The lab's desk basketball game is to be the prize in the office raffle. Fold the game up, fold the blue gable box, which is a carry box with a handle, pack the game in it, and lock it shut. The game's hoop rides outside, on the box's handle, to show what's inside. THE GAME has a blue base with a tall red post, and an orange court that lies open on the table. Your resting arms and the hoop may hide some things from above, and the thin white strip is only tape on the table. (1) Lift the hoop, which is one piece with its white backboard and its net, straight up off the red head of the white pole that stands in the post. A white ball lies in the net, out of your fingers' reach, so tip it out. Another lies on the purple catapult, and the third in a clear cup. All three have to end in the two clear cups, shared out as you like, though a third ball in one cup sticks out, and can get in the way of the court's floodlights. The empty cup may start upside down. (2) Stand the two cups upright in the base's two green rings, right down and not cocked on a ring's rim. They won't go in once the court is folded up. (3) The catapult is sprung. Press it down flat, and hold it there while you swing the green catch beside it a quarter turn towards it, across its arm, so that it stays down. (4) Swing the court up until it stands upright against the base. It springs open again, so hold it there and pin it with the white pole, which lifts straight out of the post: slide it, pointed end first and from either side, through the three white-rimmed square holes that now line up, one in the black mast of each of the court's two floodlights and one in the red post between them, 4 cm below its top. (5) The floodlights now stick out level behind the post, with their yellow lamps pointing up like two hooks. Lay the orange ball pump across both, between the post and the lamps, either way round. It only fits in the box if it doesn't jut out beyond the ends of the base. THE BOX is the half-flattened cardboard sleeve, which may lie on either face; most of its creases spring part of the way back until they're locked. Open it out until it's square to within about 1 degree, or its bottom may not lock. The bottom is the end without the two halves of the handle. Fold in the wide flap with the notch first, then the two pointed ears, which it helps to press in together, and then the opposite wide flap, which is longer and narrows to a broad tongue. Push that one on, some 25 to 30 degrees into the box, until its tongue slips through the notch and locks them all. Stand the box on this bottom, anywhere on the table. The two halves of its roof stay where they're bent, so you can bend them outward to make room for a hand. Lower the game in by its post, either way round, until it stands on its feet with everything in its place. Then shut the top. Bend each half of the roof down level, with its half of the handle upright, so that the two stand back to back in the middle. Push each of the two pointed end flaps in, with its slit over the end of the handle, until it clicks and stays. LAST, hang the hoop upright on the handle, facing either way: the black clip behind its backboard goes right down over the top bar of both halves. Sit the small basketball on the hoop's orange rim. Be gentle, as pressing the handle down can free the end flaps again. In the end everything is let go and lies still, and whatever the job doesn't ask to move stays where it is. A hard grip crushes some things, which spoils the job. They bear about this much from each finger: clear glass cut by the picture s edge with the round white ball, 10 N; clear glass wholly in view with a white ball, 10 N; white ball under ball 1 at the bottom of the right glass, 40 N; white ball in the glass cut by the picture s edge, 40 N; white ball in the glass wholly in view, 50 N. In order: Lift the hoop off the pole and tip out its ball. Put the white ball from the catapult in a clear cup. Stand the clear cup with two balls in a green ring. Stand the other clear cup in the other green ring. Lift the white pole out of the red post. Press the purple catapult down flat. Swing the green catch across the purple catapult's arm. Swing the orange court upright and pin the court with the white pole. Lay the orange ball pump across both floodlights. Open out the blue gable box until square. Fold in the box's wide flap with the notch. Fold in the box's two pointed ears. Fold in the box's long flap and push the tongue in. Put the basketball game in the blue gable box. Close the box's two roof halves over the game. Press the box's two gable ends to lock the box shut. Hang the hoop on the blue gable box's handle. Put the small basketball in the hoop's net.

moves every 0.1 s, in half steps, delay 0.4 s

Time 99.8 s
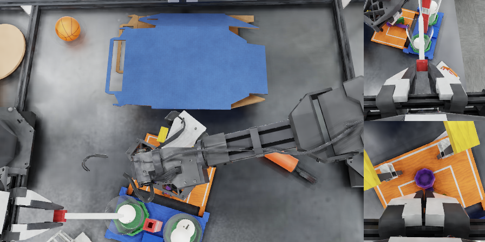C573 R486689280513598513422501563000 L437654252570572499500499400020

R501490496
R493488496
R489488496
R485488495
R482494496
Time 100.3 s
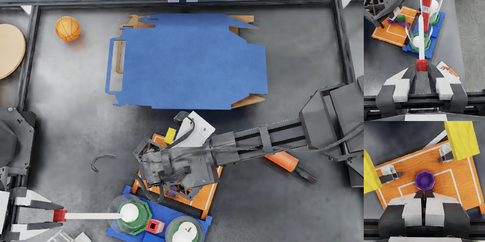C573 R489688280512598513423501563000 L437654252570572499500499400020

R483500501
R485502501
R485500501
R485500499
R489500501
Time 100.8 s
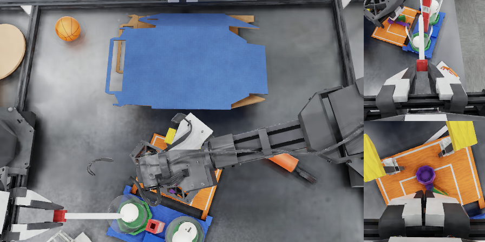C573 R487687278512598513422501563000 L437654252570572499500499400020

R493500502
R494500504
R494498506
R494500504
R494500506
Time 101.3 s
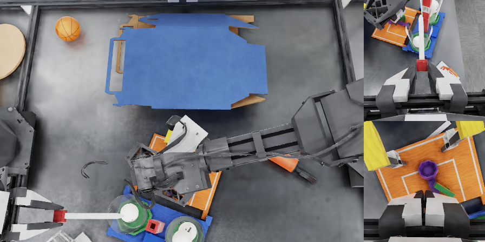C573 R485687277512598513422501563000 L437654252570572499500499400020

R499500504
R501500504
R501498504
hold
hold
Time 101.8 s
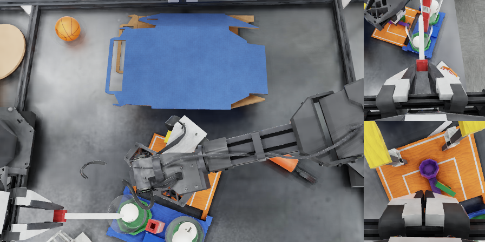C573 R484687277511598513422500563000 L437654252570572499500499400020

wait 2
R499484504
R497470501
R495462503
R494460504
R501470503501502503500
R508476501501502503500
R524478497502506501500
R538480494504510499500
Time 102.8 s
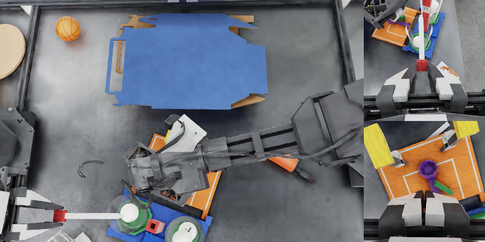C573 R485684277513598514423501564000 L437654252570572499500499400020

R546484494505512497500
R550486489505510497500
R532486487
R525488489503502499500
R522488490503502499500
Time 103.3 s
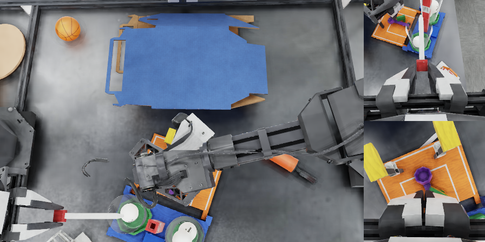C573 R490683278516598515428501569000 L437654252570572499500499400020

R517494493
R507498492
R502504492
R502508494
R504510495
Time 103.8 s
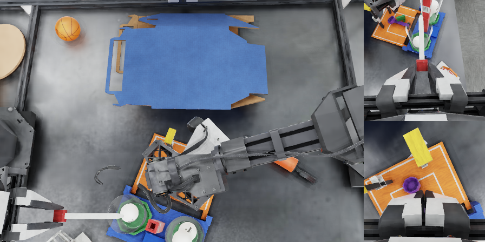C573 R495683277518597517431501572000 L437654252570572499500499400020

R504512495
R504516495
R506520496
R506518496
R508516496
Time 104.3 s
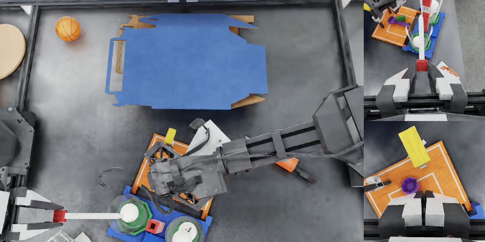C573 R495684277517597517431500572000 L437654252570572499500499400020

R506510496
R508510496
R508508496
R506510496
R506508496
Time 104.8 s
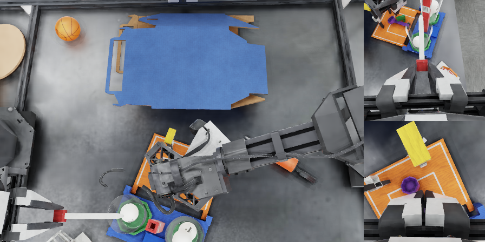C573 R495686277516597517431499572000 L437654252570572499500499400020

R506506496
hold
hold
hold
hold
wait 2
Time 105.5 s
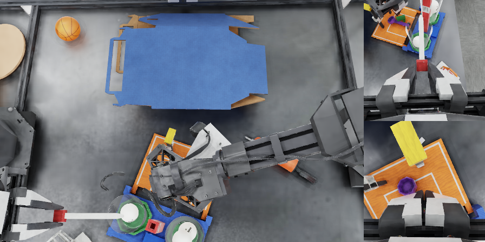C573 R496687276518597517430500572000 L437654252570572499500499400020

R496500499
R492500499
R488498498
R482496496
R482496498
R481496500
R480494502
R480494502
R478494503
R479496506
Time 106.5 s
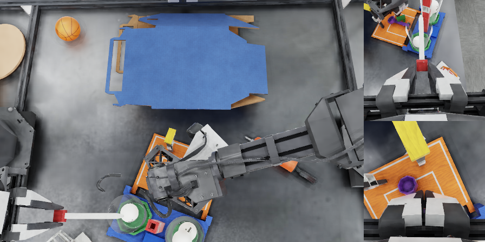C573 R495688276519597517430501572000 L437654252570572499500499400020

R478496503
R478494503
R479494501
R479494501
R479496499
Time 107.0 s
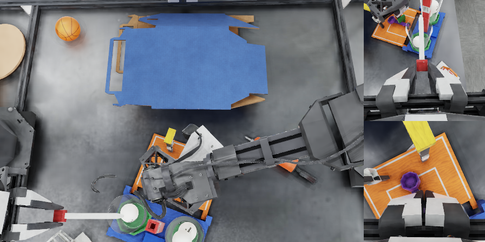C573 R493688276519597518430501572000 L437654252570572499500499400020

R481496500
R483496501
R487494500
R489494501
R489494501
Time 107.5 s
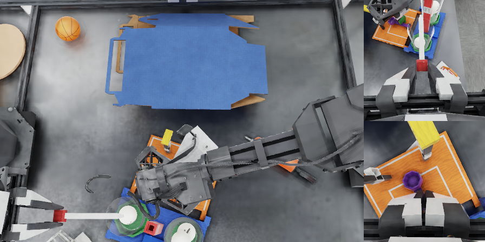C573 R490688276519597518431501572000 L437654252570572499500499400020

R489494501
R493496502
R496496501
hold
hold
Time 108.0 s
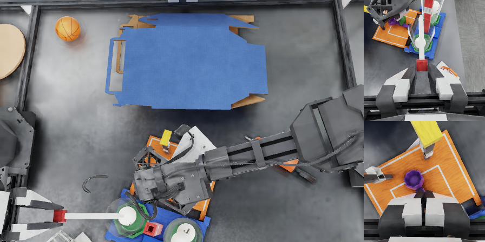C573 R489688275519597518430500572000 L437654252570572499500499400020

hold
R496500501497498503500
R494498498494496506500
R494498498491496508500
R497494497491494508500
R499488497494496506500
R501486498
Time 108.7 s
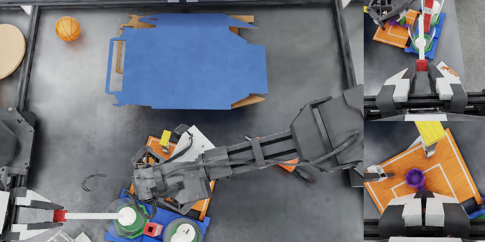C573 R488688275517597516430500571000 L437654252570572499500499400020

R504470499
R506456500
R508430502
R509412505
R505428504
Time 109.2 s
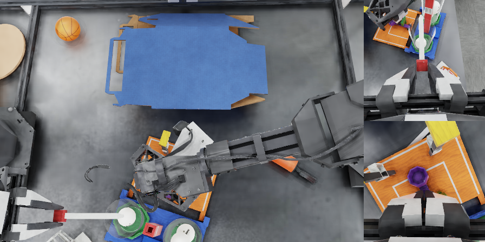C573 R487689275513598512428501569000 L437654252570572499500499400020

R505424504
R504416506
R505412504
R508412507504494506514
R510418508508488507506 L500500500
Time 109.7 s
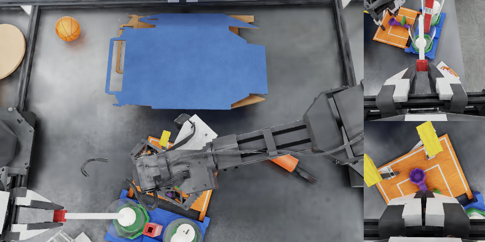C573 R488679276514598512428502569000 L437654252570572499500499400020

R514436509515480511500 L496504505500504500490
R515448505519472513500 L496506507500508500490
R521468501523466514506 L494508513500514500490
R522478503525464513507 L492510516501516498490
R523484507525462513507 L489514522498522499490
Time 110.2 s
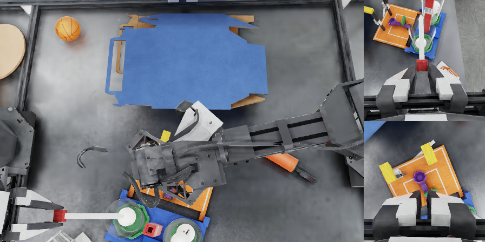C573 R489665278512598515425499566005 L437654252570572499500499400020

R521486507524462510500 L486518523501530498490
R520486511525462508505 L485520527499534497490
R520488509525460508500 L482524530500534500490
R521490507525460508506 L489516520498520499490
R520488509525460508500 L495508509496506501490
